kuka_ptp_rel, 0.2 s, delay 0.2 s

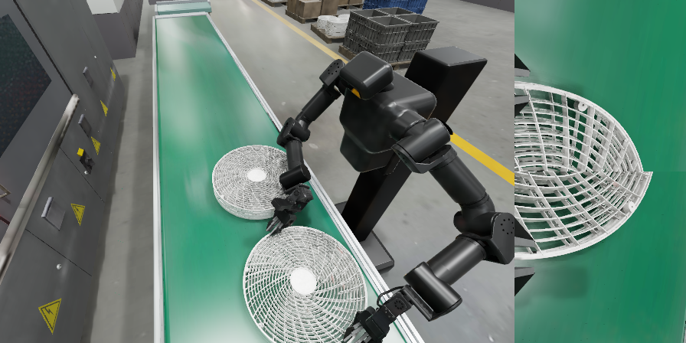R joints -40 -4 77 -81 -79 21 -64, 447 141 66, 67 16 -72, 24 -97 0, 18. L joints 39 45 30 -102 55 36 3, 338 583 64, 67 16 -72, 24 -97 1, 18. Camera 655 615 973, -20 -66 -72, -95 30 0

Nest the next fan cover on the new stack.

R: PTP_REL {A1 -0.27, A2 -0.68, A3 -0.57, A4 -2.47, A5 -1.06, A6 0.92, A7 -1.89}
L: PTP_REL {A1 1.65, A2 -0.10, A3 2.47, A4 -2.21, A5 1.17, A6 1.56, A7 0.51}
L: GRIP(18.3)
